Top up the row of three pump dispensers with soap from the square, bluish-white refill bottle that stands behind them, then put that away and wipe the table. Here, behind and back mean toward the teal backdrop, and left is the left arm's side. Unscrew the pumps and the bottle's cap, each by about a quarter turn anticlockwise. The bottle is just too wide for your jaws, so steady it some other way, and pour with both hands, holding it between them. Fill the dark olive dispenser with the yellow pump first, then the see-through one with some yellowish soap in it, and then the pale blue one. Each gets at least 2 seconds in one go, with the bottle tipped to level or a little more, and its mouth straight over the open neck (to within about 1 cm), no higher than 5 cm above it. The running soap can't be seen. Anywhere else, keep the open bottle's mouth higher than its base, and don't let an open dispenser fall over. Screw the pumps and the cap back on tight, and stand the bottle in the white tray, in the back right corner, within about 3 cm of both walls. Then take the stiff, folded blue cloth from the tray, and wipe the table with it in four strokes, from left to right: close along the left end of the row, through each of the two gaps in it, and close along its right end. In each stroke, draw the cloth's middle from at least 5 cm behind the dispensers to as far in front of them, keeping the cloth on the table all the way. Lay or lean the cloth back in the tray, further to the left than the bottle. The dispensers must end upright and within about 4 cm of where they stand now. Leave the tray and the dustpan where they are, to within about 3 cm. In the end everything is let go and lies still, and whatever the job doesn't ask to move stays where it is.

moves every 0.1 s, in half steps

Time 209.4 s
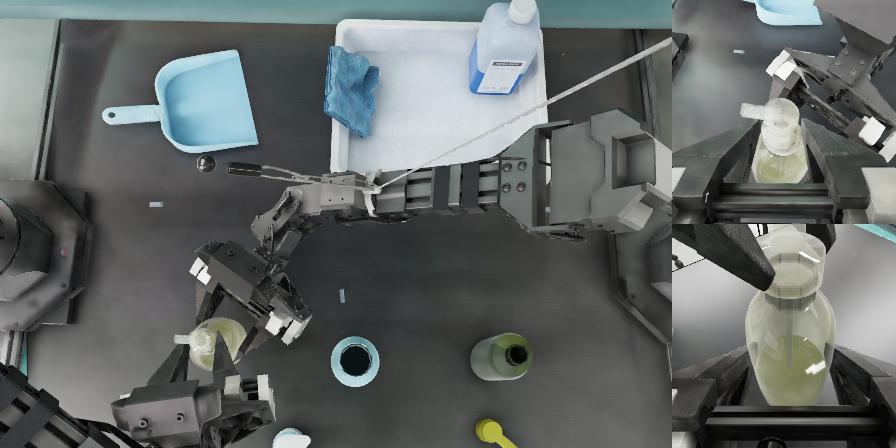C575 R459690260450539423416500555050 L462671264490547588599496514030

L498524501504500505490
L497520503504500505490
L497516503
L496514501
L498514501
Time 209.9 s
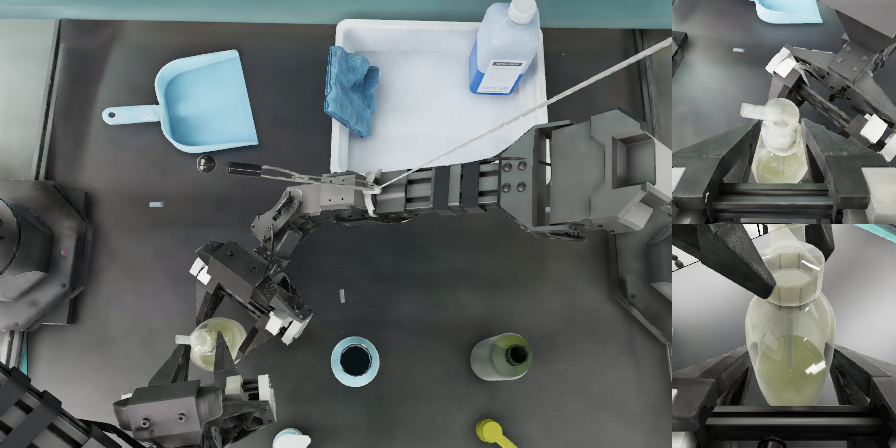C575 R459690260450539423416500555050 L462672264490547588599496513030

L497514503
L496514501
L500500500500500500490
L500500500
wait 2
L498506501
L498508501
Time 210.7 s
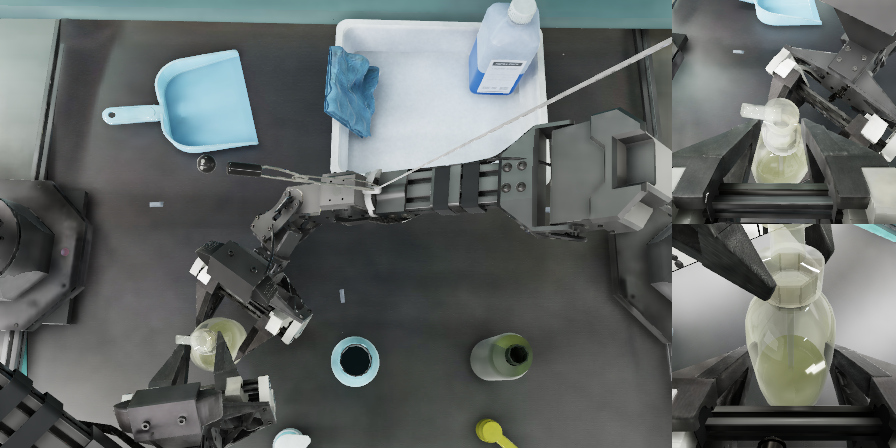C575 R459690260450539423416500555050 L462672264490545588599496513030

L500510500500516500490
L501510502500530500490
L503510500498540501490
L503510500498542504490
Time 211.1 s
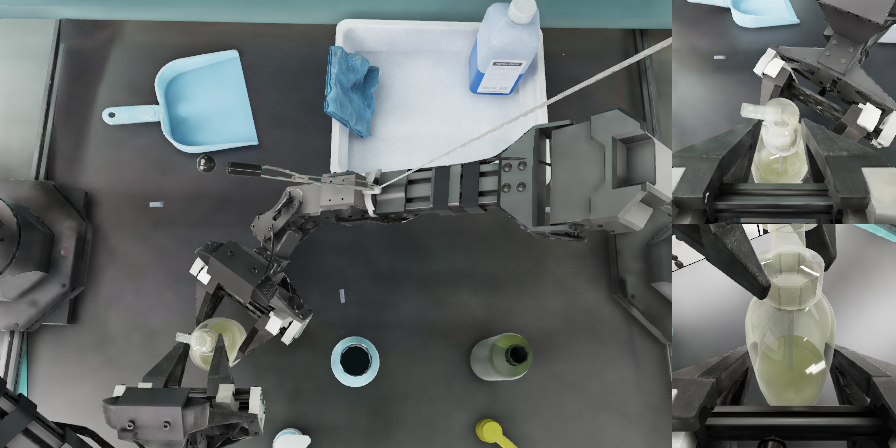C575 R459690260450539423416500555050 L462672264506545589600495495030

L503510500498544504490
L503510500498544501490
L503510500498544501490
L504510502498544504490
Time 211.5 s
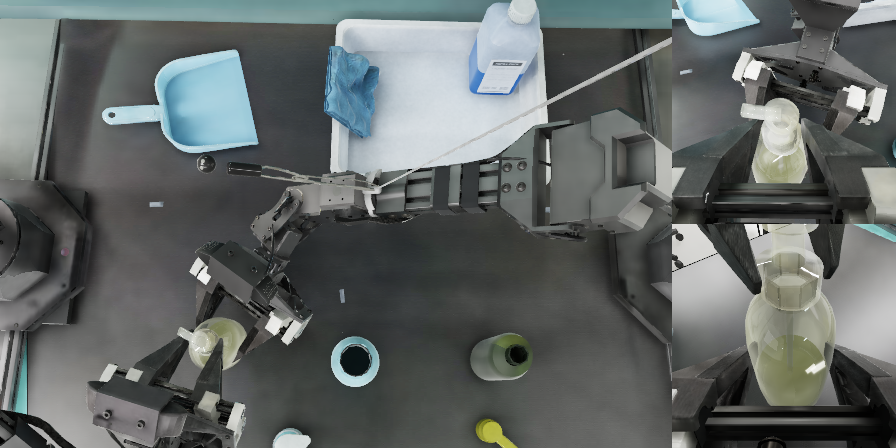C575 R459690260450539423416500555050 L463672264530545584595495469030

L503512500498544504490
L504510499498546504490
L503510500500546503490
L502510499500544503490
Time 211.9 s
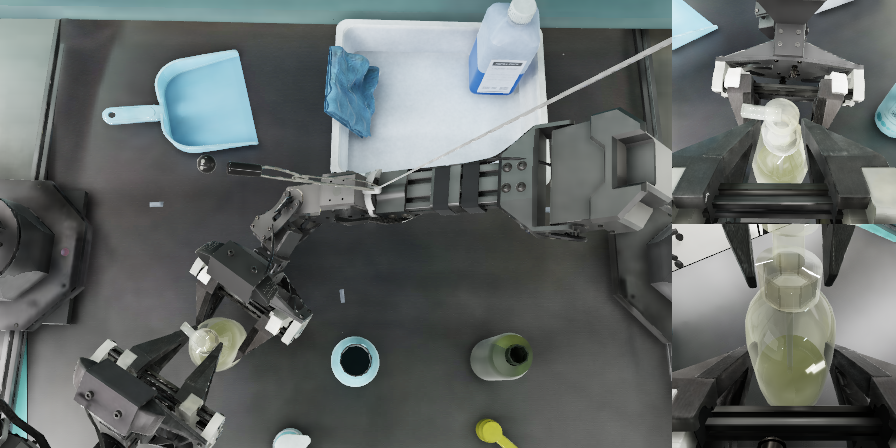C575 R459690260450539423416500555050 L464672264551545573583495445030

L503510500501544504490
L503512500501544504490
L502510499501546504490
L502510499503546503490
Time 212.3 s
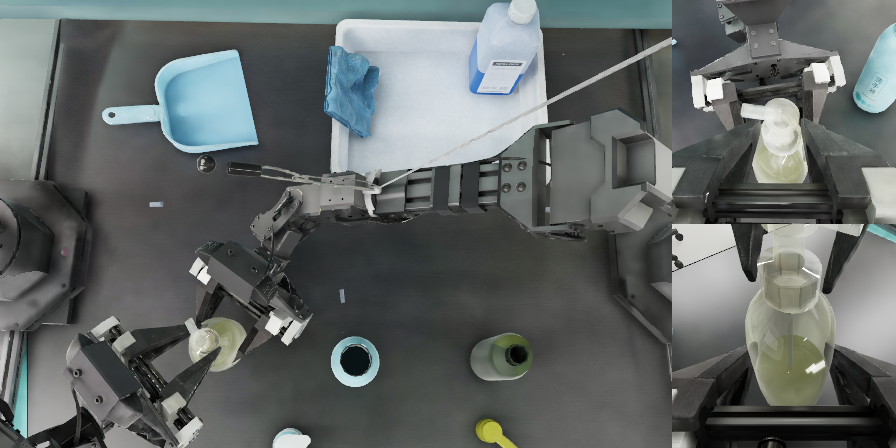C575 R459690260450539423416500555050 L464672263568546557566495425030

L502510499503544503490
L502510499503544503490
L502510499503546503490
L502510499500546503490
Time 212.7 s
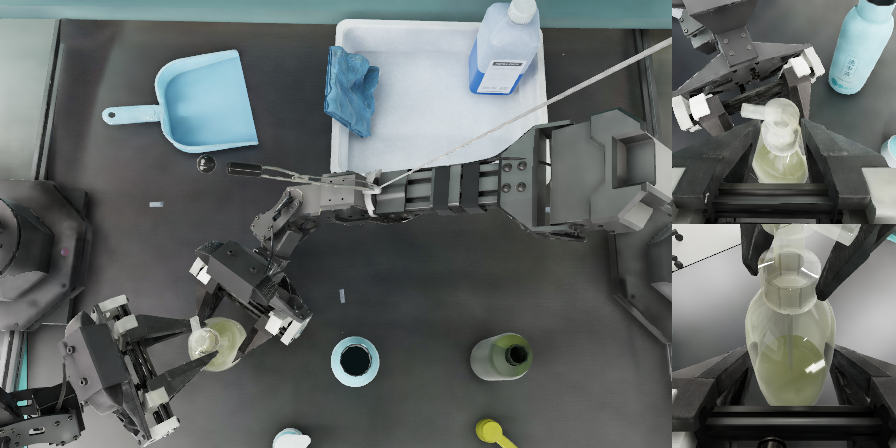C575 R459690260450539423417500555050 L465673263581545536543496410030

L502510499500544503490
L500512497503544503490
L502512496503546503490
L502510496503546503490
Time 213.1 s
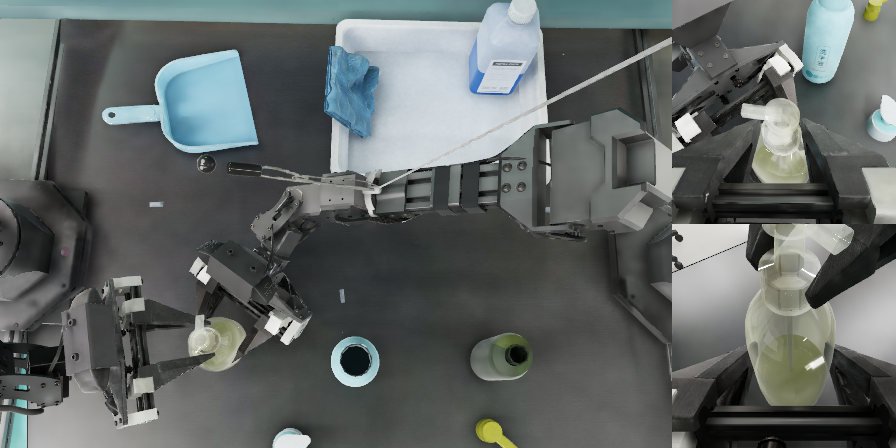C575 R459690260449539423417501555050 L465673262588546514518495402030

L500512497503530503490
L500510497504516502490
L499510498505506503490
L500510500505502503490
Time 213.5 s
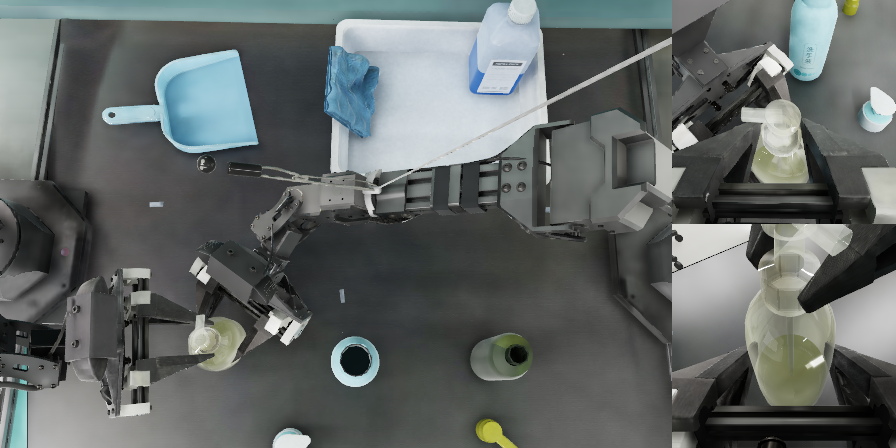C575 R459690260449539423417501555050 L465673262589545506509494401030

L498510501505502503490
L498510501
L500510500
L500510500
L500510500
R502502499500498500516 L500510500504502502520
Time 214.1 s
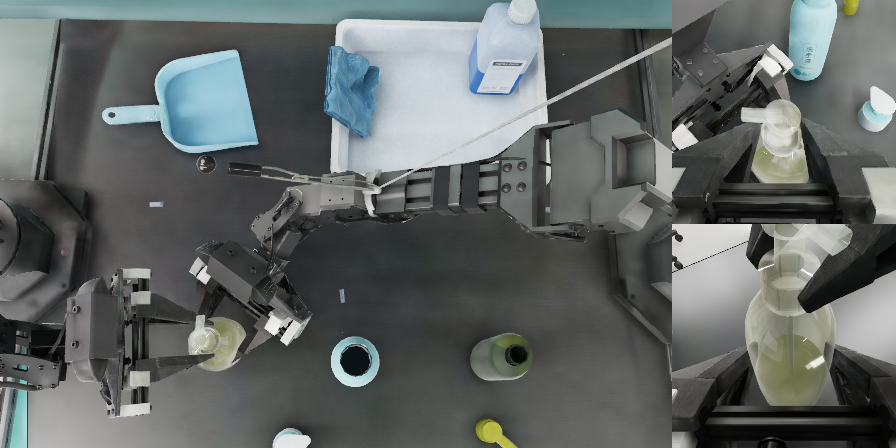C575 R459690260450539423416500555051 L465673262589546505509495401032

R500500500501500502516 L500510500503502503520
R500500500500500500512 L498508501503500503514
hold
hold
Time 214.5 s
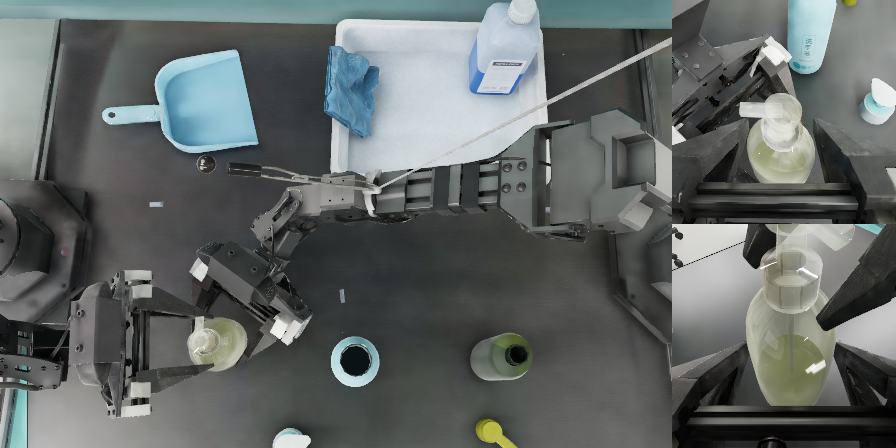C575 R459690260450540423416500555064 L465674262588547505508496400048

L504496502
L501496502
R514486520 L475482497
R529474541 L449468495
R526472548 L448468491
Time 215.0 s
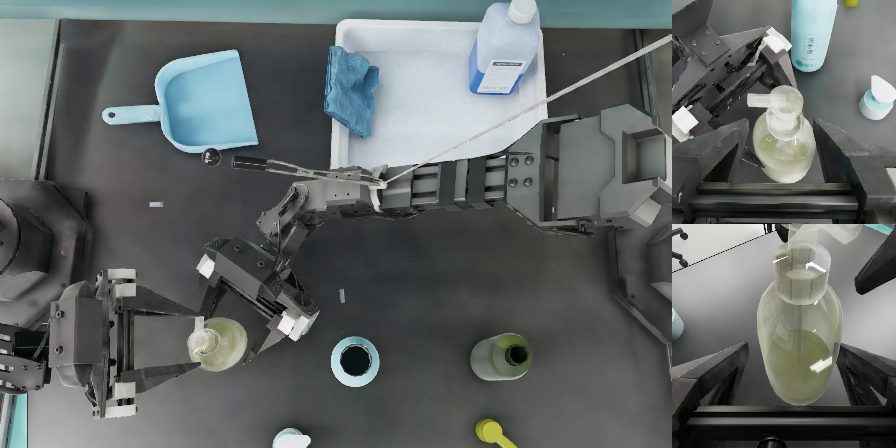C575 R462689262451539422416501554064 L460671262588547506508497400048

R524458561500512500500 L454478473497494505500
R527452561499518496500 L460486458499484511500
R521452550499518496500 L467482447496486511500
R519454542499522493500 L492502439497488515505
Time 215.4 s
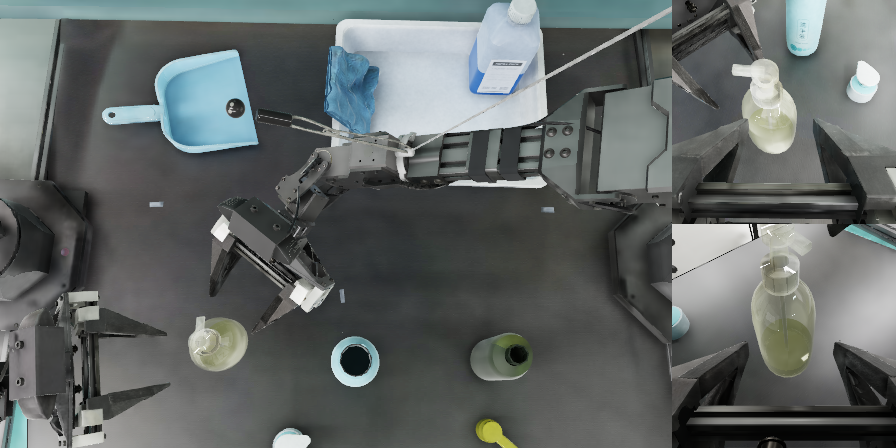C575 R466681271445540427421503561064 L453669255584552512516498401050

R519456533501524492500 L518516434498486520505
R520454528501526492500 L531524428499486521500
R518454519501528494500 L542530435497486518500
R518462509502528493500 L549532440495488517500
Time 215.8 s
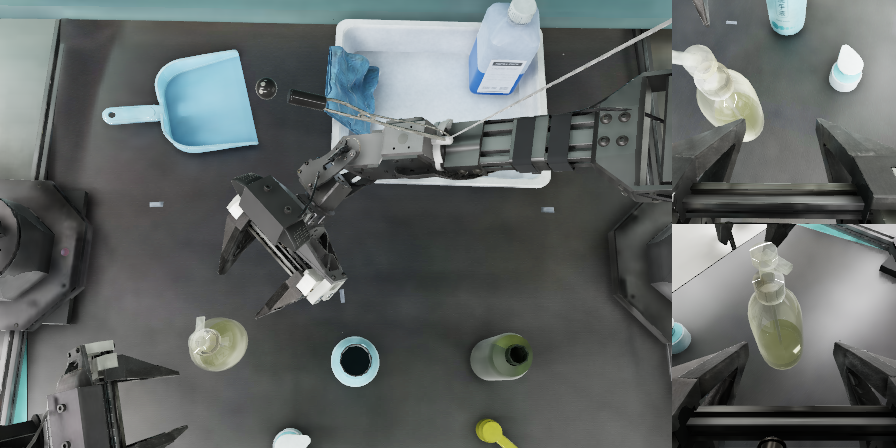C575 R469673275436543437432506573064 L458675245576562519524502403053

R517464499502528493500 L555536444494488518500
R512480493502516496500 L541520461493494511500
R514482486503516497500 L542520466492494509500
R517482483503520495500 L551528464493494511500
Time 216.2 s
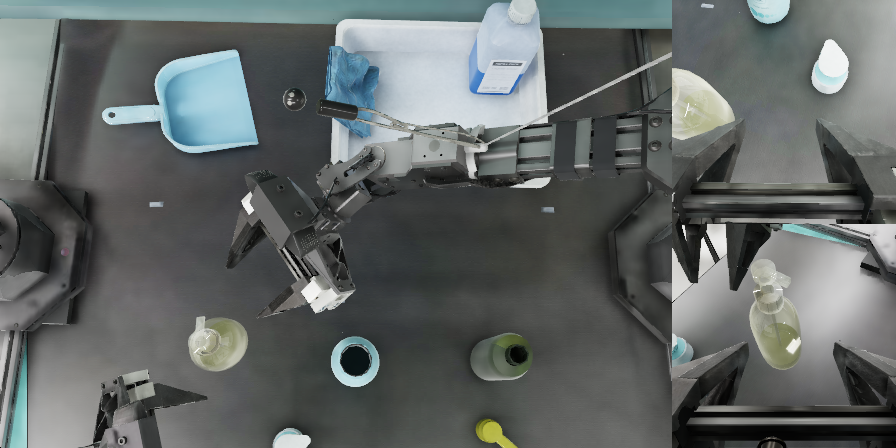C575 R472668275429546446442506581064 L465682238569569522528503404053

R518476478505526496500 L562534459492492512500
R513484481503516497500 L547518472492492506500
R516490479503516497500 L548518474491492508506
R522492479505520496500 L557524469489492509506
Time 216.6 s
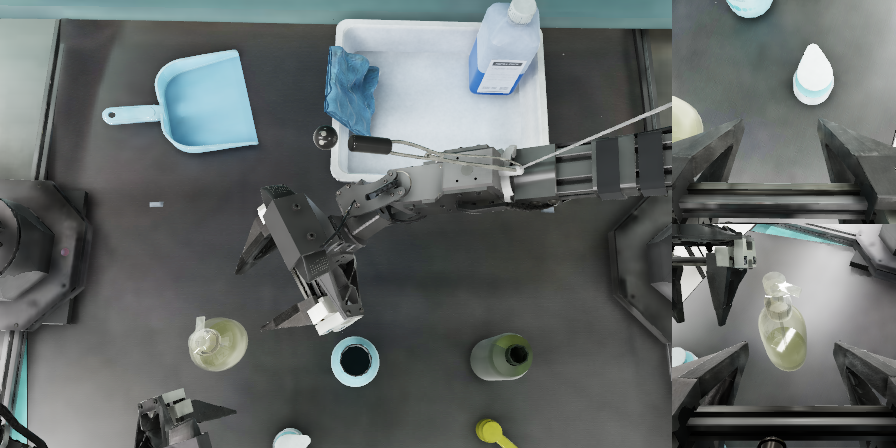C575 R474664272424548456453505588064 L473688234563574524532503405057

R525486474506526495500 L567532466486490511500
R518492478505516496500 L549518478491492508500
R526492471506520498500 L528498487493496501500
R537492470507530496500 L513486487493500498500
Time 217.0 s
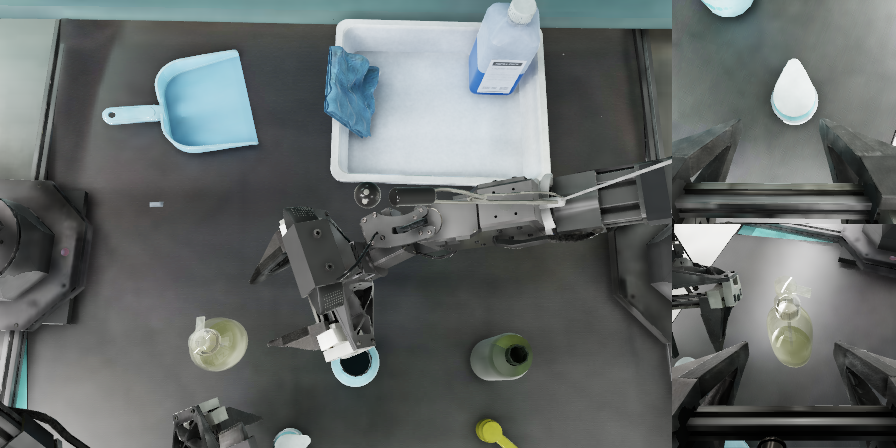C575 R479661268419550469466504594064 L479694232557578524536503407059

R551488458509540498500 L508484488495502497500
R561490448511542501500 L508484488495500497500
R564494458511542501500 L508482488495500497500
R563498467511540501500 L504488492
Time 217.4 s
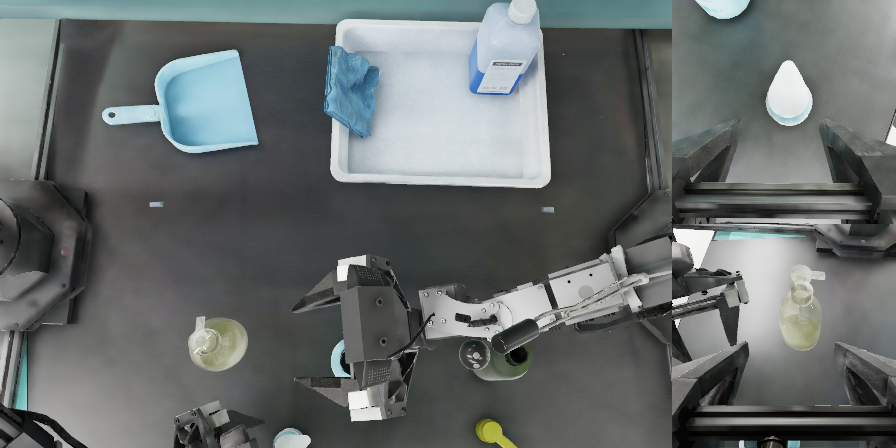C575 R489657260413549492490499600064 L480693231558578524536501407059

R562504478508540501500 L505490496
R562510481508540501500 L503492497
R562514481510538502500 L502492496
R560518482510538502500 L502492499
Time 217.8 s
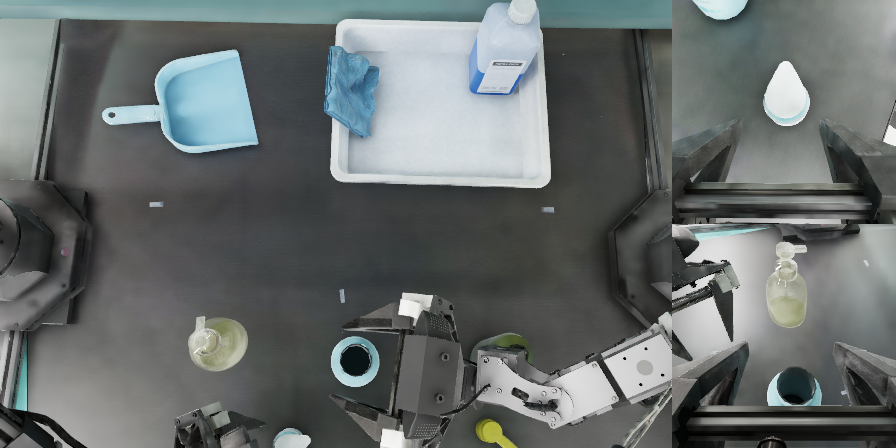C575 R501656256413548514515498599064 L480693231558578523536501407059

R554524481509538505500 L502492499
R551532484509538505500 L501494502
R541548484511538504500 L502494499
R533552483511538504500
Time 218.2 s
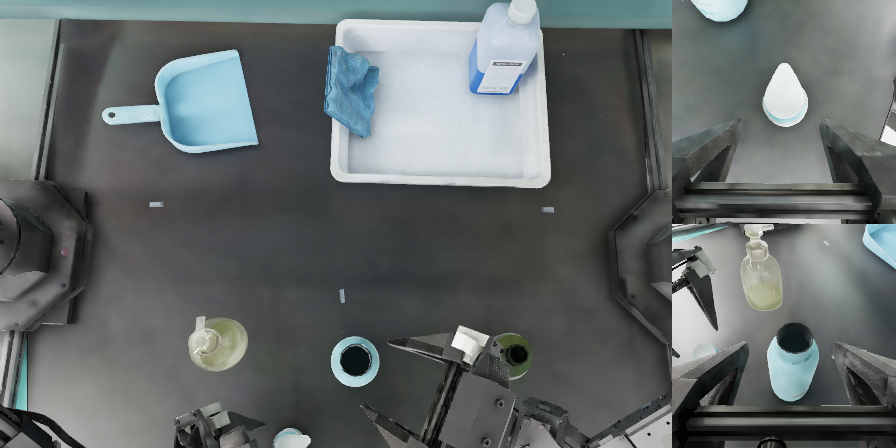C575 R510660254418545536539498592064 L480692230558578523536500407059

R520562481509538505500
R510566481508534506500
R503552487508522504500
R498546494507516502500
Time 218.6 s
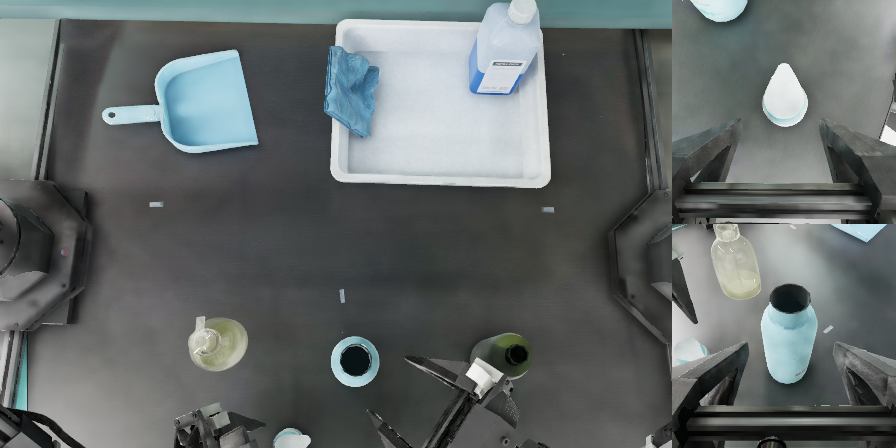C575 R513669251425542551556498583064 L480692230558578523536500407059

R493542498505512503500
R492542496505510503500
R493536495507508502500
R493530495507506502500
